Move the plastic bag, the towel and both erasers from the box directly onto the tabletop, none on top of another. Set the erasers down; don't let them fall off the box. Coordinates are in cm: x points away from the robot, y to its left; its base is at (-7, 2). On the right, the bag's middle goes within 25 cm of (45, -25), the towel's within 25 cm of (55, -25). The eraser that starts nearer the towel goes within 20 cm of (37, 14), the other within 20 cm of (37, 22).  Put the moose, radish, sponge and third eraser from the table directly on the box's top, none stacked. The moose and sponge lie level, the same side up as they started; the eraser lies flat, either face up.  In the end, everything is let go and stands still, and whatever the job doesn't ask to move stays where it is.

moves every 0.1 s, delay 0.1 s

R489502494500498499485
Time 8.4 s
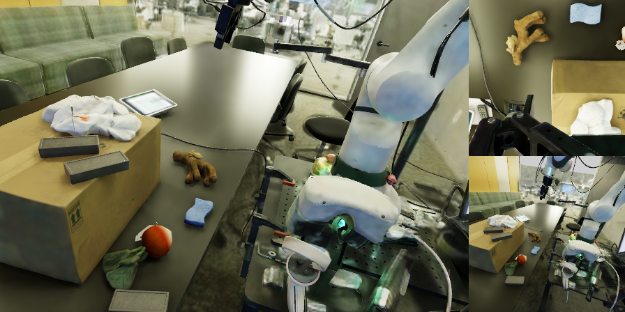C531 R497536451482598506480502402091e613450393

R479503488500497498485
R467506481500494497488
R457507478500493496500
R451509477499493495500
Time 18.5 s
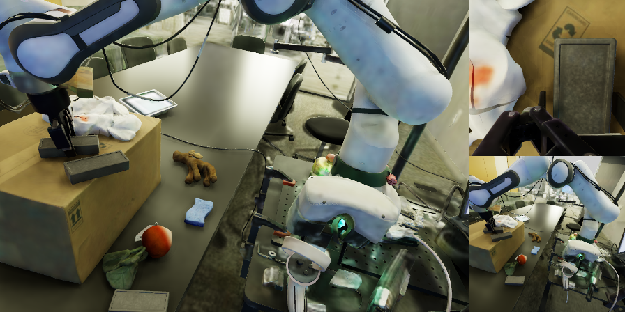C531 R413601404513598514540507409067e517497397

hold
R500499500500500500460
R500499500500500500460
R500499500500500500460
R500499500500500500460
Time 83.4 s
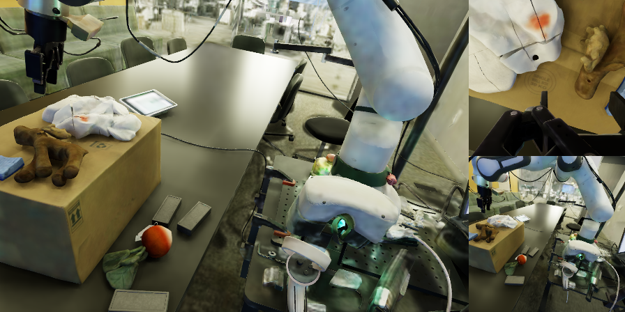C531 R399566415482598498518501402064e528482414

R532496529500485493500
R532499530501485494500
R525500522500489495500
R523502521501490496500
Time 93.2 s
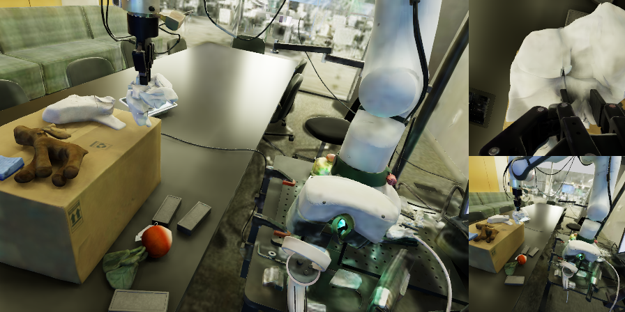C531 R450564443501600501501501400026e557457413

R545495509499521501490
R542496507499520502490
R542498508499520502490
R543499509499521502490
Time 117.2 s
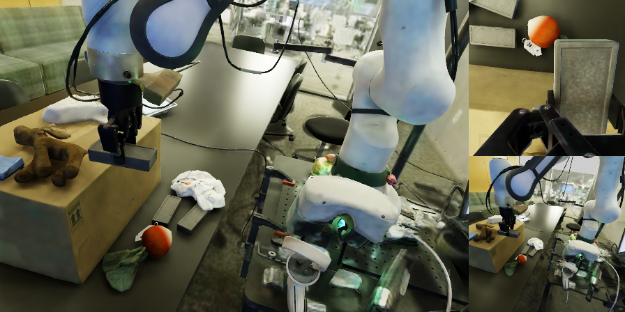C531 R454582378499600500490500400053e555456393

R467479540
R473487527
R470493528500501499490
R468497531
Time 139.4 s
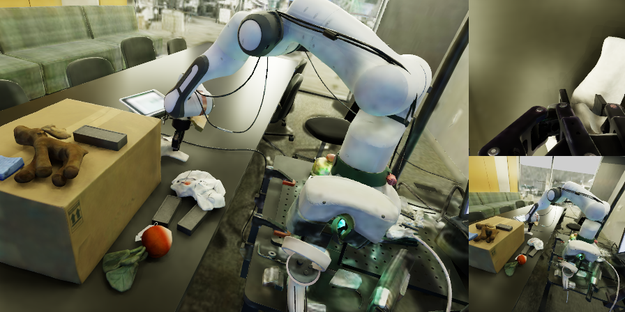C531 R460660513487599501493500400027e531521450

R497510505500499504490
R496508504500499504490
R495506504500499504490
R495504502500499504490
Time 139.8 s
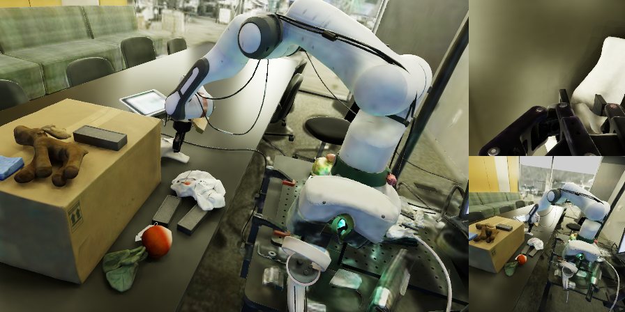C531 R461662513486599501493500400027e532523451

R495503502500499504490
R495503502500499504490
R496503503501499504490
R498503502
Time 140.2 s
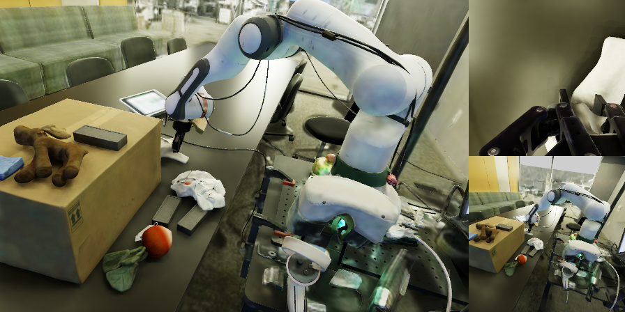C531 R460663514484599501493500400027e532523452

R499502501
hold
hold
R499498499
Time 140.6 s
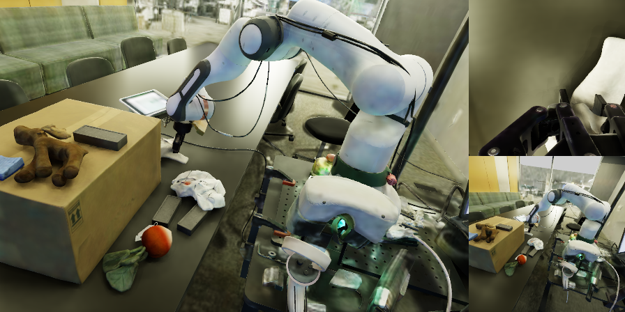C531 R459664514482598501494500400027e533524452

hold
hold
hold
hold
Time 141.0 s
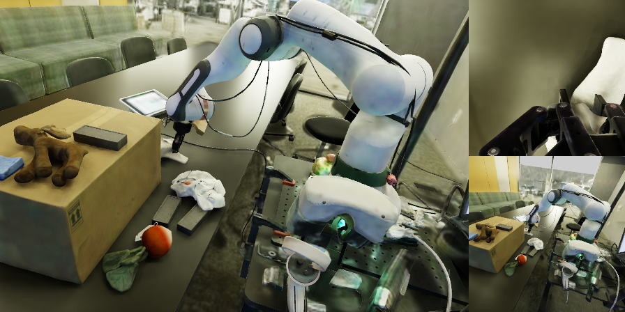C531 R459664514482598501494500400027e533524452

hold
hold
hold
R501499499500500499540
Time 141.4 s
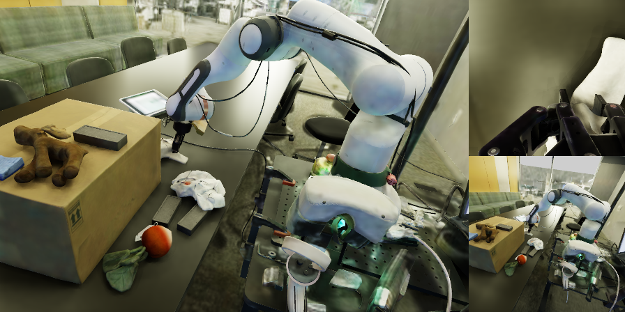C531 R459664514482598501494500400027e533524452

R501498499500500499540
R501498499500500499540
R501497499500500499539
R504485499500500499530
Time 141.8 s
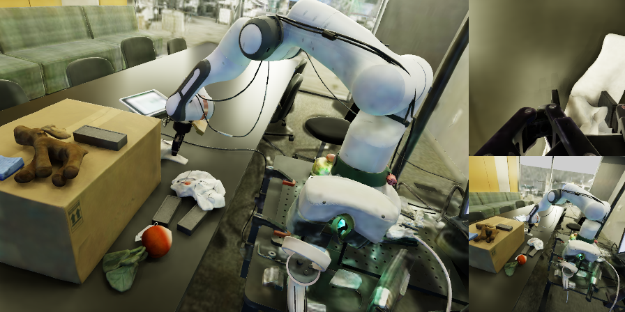C531 R459663514482598501494500400048e533524452

R506474499500500499522
R510452497499501497513
R515435495499503496500
R522426481498505492500
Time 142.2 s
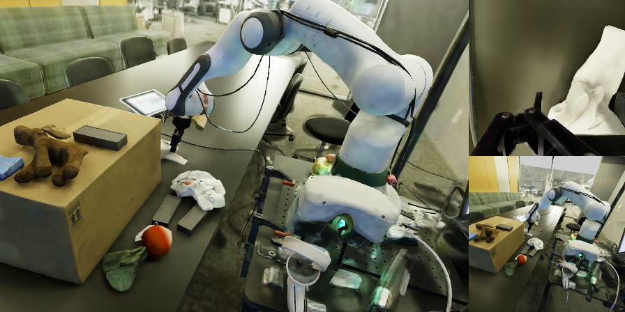C531 R458656515481598503494501400075e533518451

R529424467497508489500
R533441453497509489500
R536458446497508489500
R540473445497508490500
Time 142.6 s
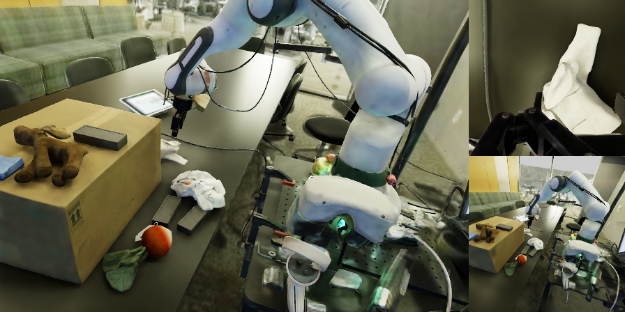C531 R460636510487599502490501401075e533500446

R536485457498507491500
R536490459498507492500
R535492459499507492500
R535493456499507492500
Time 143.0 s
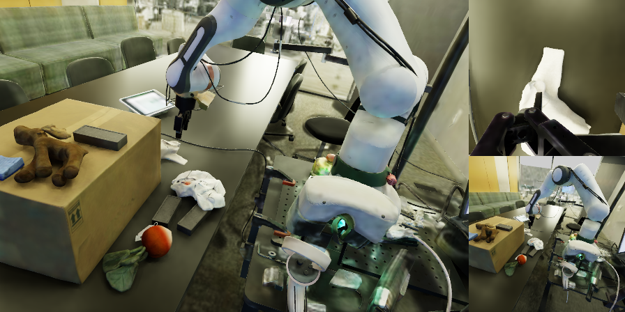C531 R468632497494600500485499401075e534489438

R529493464500506493500
R528495463500506493500
R528497462500506493500
R530499458500506493500
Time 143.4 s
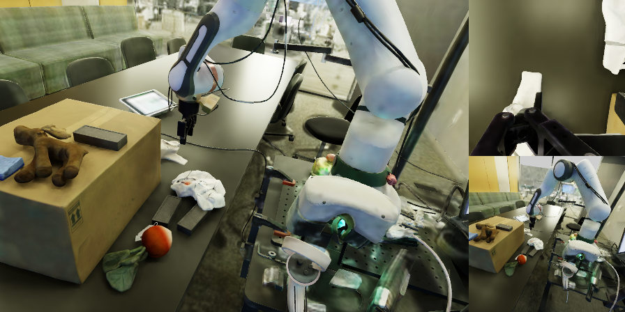C531 R474632486500600498480498402075e534484432

R526498467501505494500
R526499466501505494500
R527500465501506494500
R526501467501506494500
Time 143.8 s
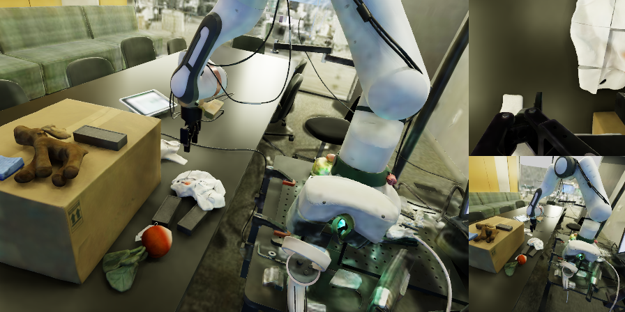C531 R480633475505600496476498403075e534481427

R526502466501505494500
R525502467501505494500
R520500475502504496500
R518500478502504496500
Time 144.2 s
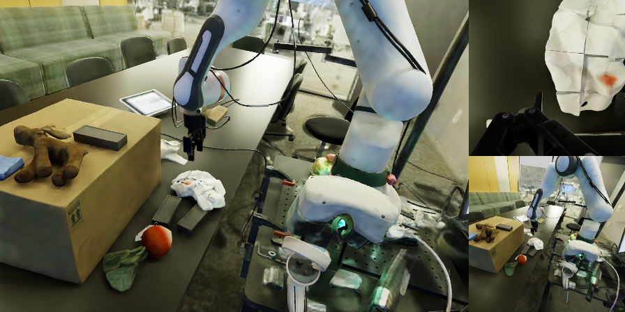C531 R487635463511599494472498404075e533479423

R517500481502504496500
R515499484502504497500
R514499486502503497500
R513499487502503497500
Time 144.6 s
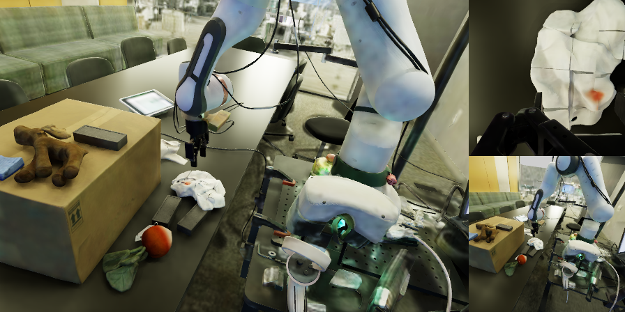C531 R490636458513599494470498405075e533478421

R511499489502503498500
R510498491502503498500
R509498492502502498500
R509498492501502498500
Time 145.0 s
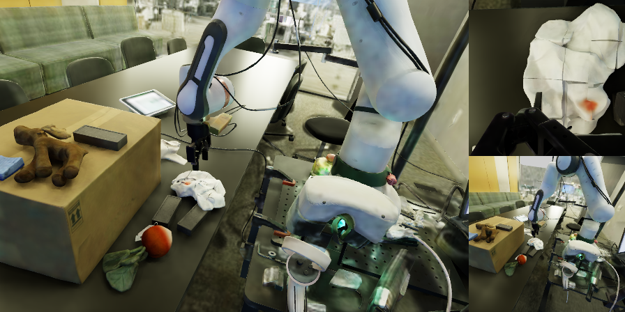C531 R492637455515599493468498405075e533478420

R508498492
R508498493
R506497494
R505497496
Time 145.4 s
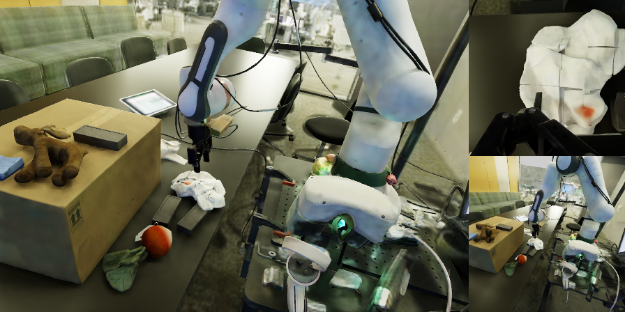C531 R493638453516598493468498405075e533477419

R504496497
R503496497
R503496498
R503496498
R503497498
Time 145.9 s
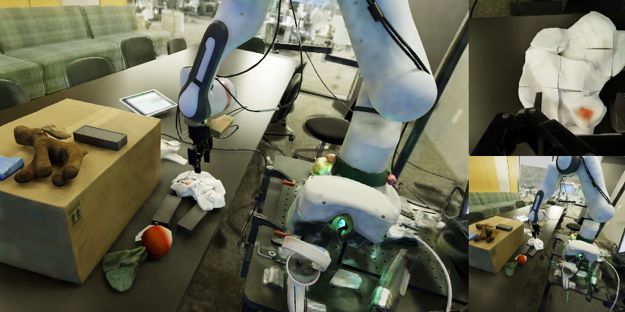C531 R494638453516598493467499405075e533477419

R502497499
R501498499
R501499500
R500500501
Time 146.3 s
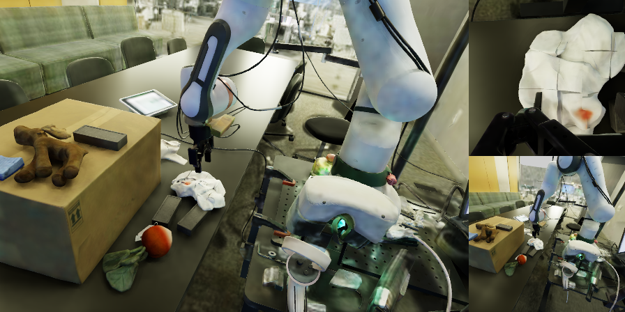C531 R494637452516598494467500406075e534476418

hold
hold
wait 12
R501512497498502501486
R503522494496503501486
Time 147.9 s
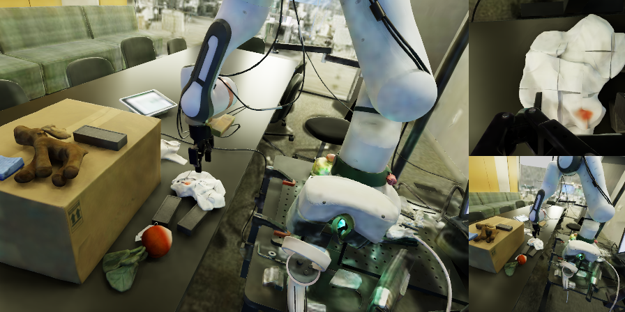C531 R495637452516598494467500406072e533477419

R504535492493505503488
R503544491491506504500
R501547493490505504500
R498544496490505505500
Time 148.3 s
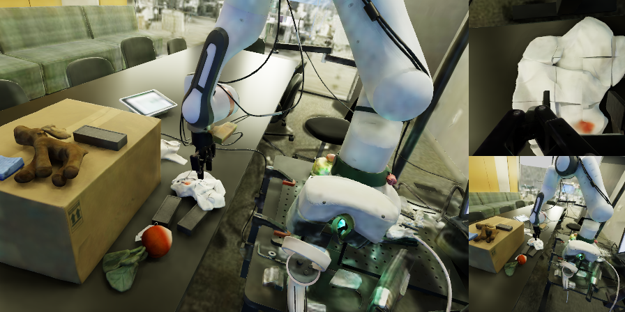C531 R497644450515598489462496407060e532481423

R495533497493503504500
R494528496494502504500
R494523494496501503500
R494519492496501503500
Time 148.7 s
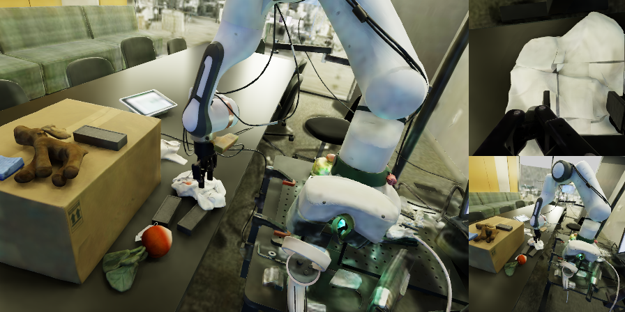C531 R498654450513598484459490409060e530488431

R495518492497501503500
R496520492497500503500
R497523492497500502500
R497524491497500502500
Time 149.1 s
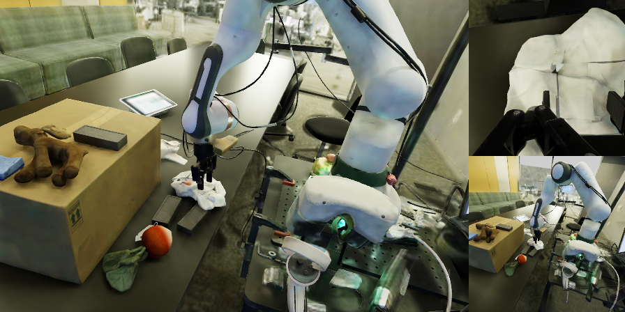C531 R498655450512598483459489410061e530489431

R497527491497500502500
R497530490497500502500
R498532489497499502500
R498532490497499502500
R498532490497499502500
R498532490497499502500
R498532489497499502500
R498532490497499502500
R498532490497499502500
R498532489497499502500
R498532489497499502500
R498532489497499502500
R498532489497499502460
R498532490497499502460
R499531489497499502460e491526511
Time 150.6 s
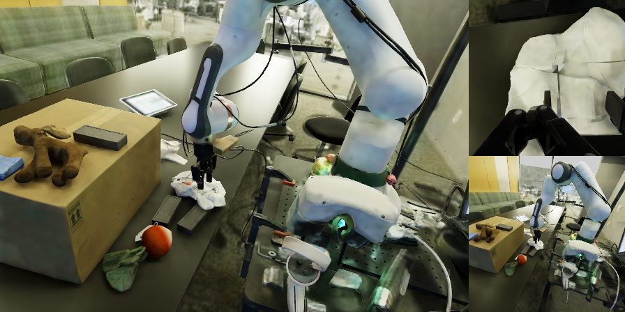C531 R497655451512598483458490410054e530489432

R499532486497499502460
R501533485497499501460
R503533485496499501470e490527510
R502530486497499501471
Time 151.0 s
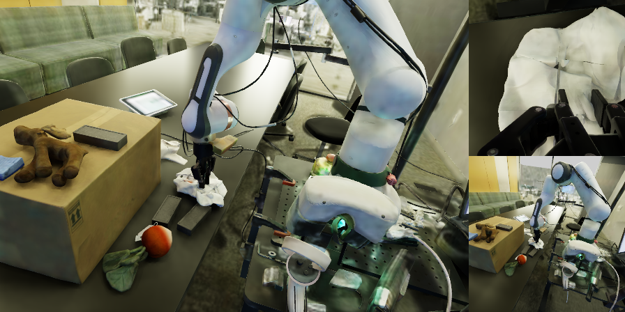C531 R497656450511598483458489410029e530489432

R501522489497499501471
R501521489497500501471
R501521489497500501490
R501521489497500501490
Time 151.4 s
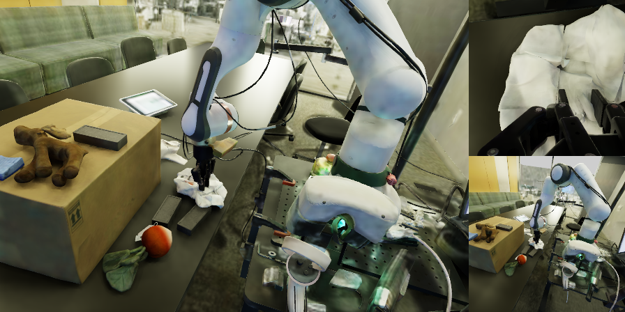C531 R497657450511598483459489410029e529491432

R501521489497500501490
R501521489497500500490
R501521489497500500490
R502521489497500500490
R502521489497500500490
R502521489497500500490
R502521489497500500490
R502521489497500500490
R502521489497500500490
R502521489497500500490
R502521489497500500490
R502521489497500500490
R502521489497500500490
R502521489497500500490
R502521489497500500490
R502511489497500500490
R502502489497500500490
R502489494497498500490
R502476500497497500490
R502474513497492500490
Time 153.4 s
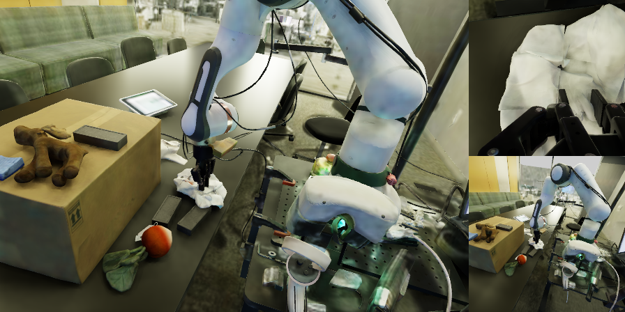C531 R496656450511598483459489409029e529490432

R503475526497488500490
R504482537497485500490
R503490541497485499490
R502495530497489499490
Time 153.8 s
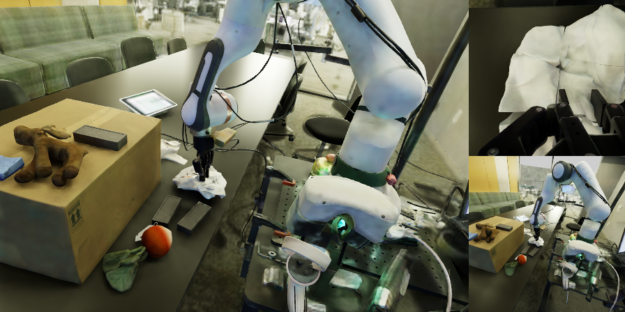C531 R496651458512598484469489406029e532488433

R501503525497490499490
R500509520497490499490
R500513518497490499490
R500514517497491499490
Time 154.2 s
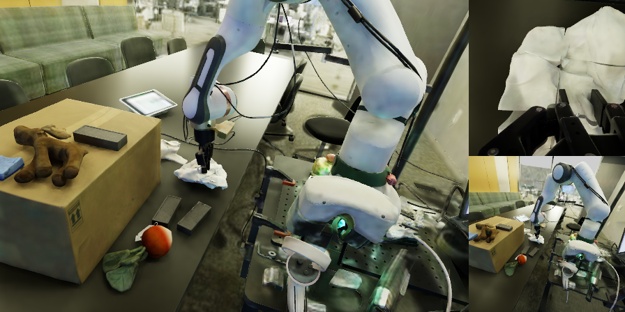C531 R496650467514598486477489403028e533488436

R500514514497492499490
R500513512497493500490
R500512509497494500490
R500511508497495500490
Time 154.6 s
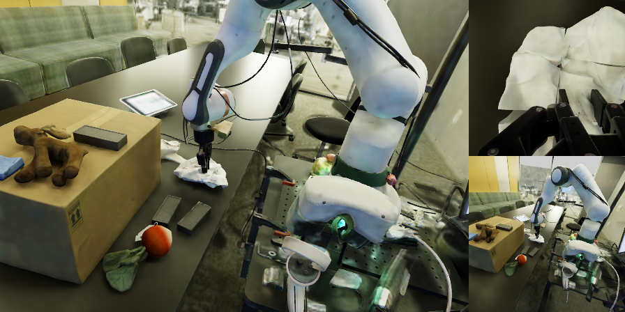C531 R496653472515598487484489402028e532492438

R500510507497495499490
R500510506497495499490
R500509505497496499490
R500507503497497500490
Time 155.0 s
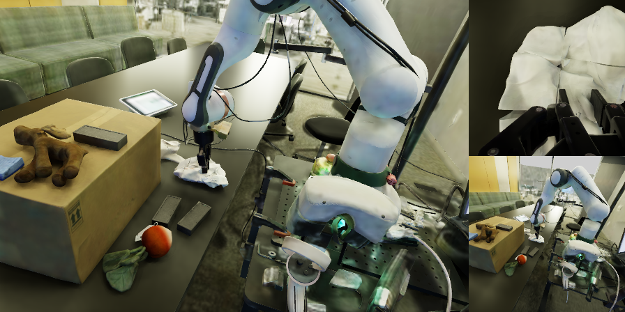C531 R496655474515598487487489401028e532494439

R501505501497498500490
R501504500497498500490
R501504499497498500490
R500504499497498499490
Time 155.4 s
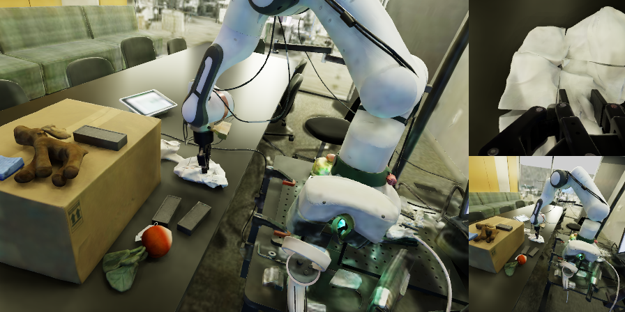C531 R496655475515598487488489401028e531495440

R500503498497499500490
R499503498
R499502498
R499501497
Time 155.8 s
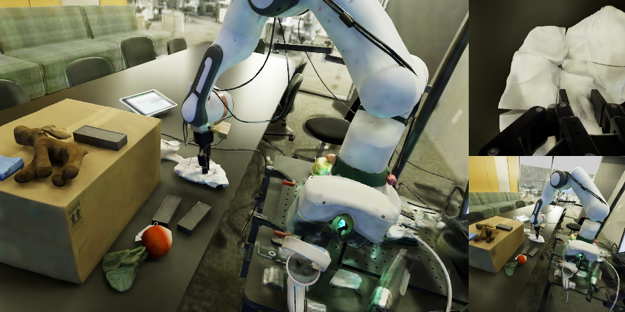C531 R496656475516598485489487401028e532496440

R499501497
R499500497
R499500498
hold
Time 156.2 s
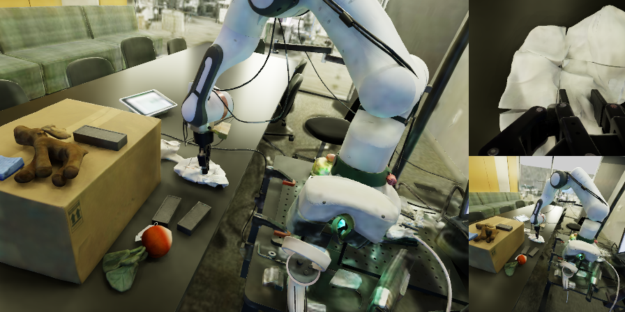C531 R496656475516598485489486402028e532496441

hold
hold
hold
hold
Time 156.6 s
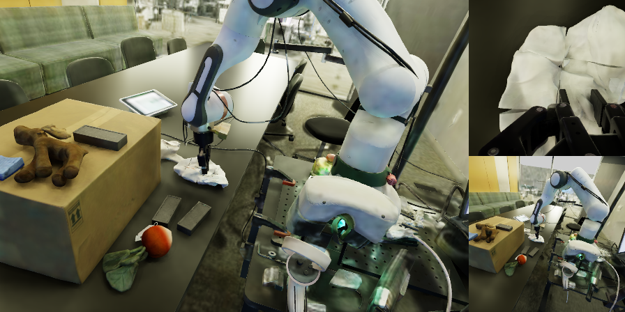C531 R496656475516598485489486402028e532496441

hold
hold
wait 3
R500500500500500499533
R500499500500500499533
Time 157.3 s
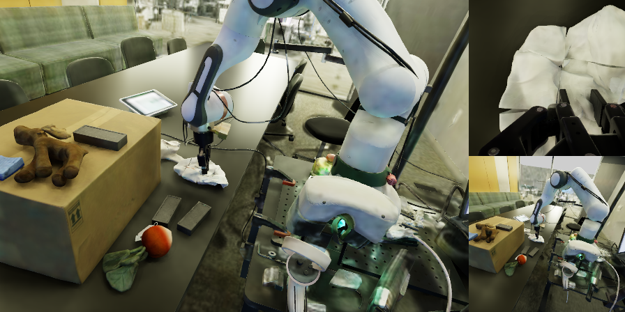C531 R496656475515598484489486402027e532496441

R500499500500500500533
R499499501500500500525
R497486503501499500516
R496474505501499500507
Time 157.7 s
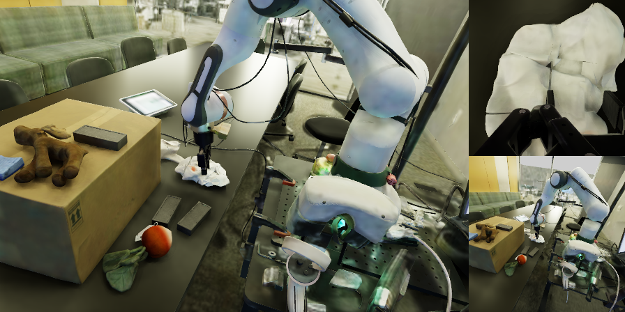C531 R496656475516597484489486402057e532495441

R494453499503495501500
R494434492505491501500
R494429471507487501500
R496431452508484501500
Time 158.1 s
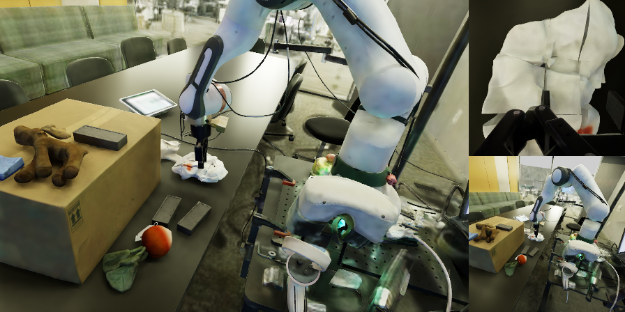C531 R492648475514598486493487401061e533490437

R499447443508485501500
R500462443509487501500
R502473450509489502500
R505482467508493502500
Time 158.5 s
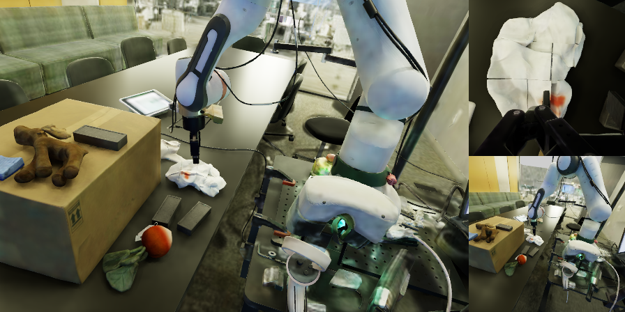C531 R487634459514599493510492401061e536477425

R503486469507493503500
R500487469508493504500
R497488463508492504500
R498488469507494503500
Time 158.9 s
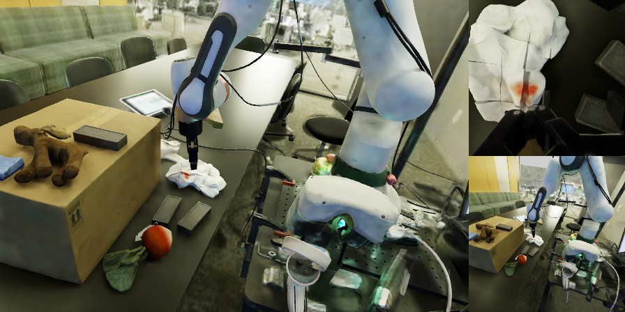C531 R485632448513599499519497402061e536474418

R496489466506494504500
R495490465507493505500
R494491462507492505500
R497491469506494504500
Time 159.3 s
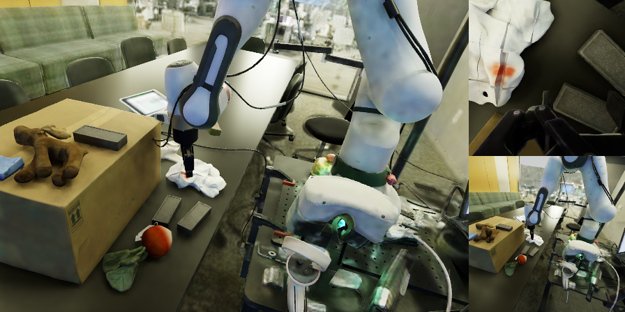C531 R483632436510599504528501404061e535473411

R496492466506494505500
R494493465506493506500
R493494461506492506500
R495494468505494505500
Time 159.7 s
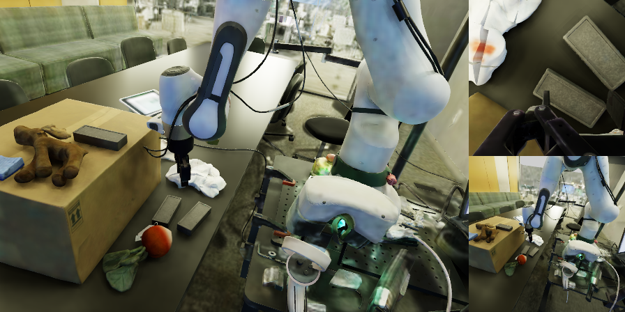C531 R480632425507599509536506407061e533472403

R494496466504493505500
R493498465504493506500
R491500461505492507500
R494501469504494506500
